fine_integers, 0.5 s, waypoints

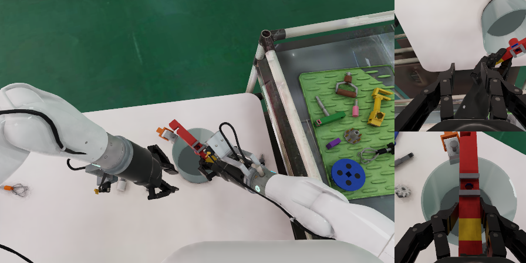R 543 -21 157, 49 51 -71, 71 -70 -1, 26. L 430 57 282, 5 -37 -93, 100 8 2, 36. Camera 235 -3 1037, 40 1 -92, 2 -100 0
54305,-2105,15707,-24517,-10141,-10071,2590,43026,5676,28237,19202,20706,-3504,3609

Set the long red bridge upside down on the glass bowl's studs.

54428,-1905,15496,-24456,-10148,-10155,0,43013,5666,28235,19204,20731,-3478,3667
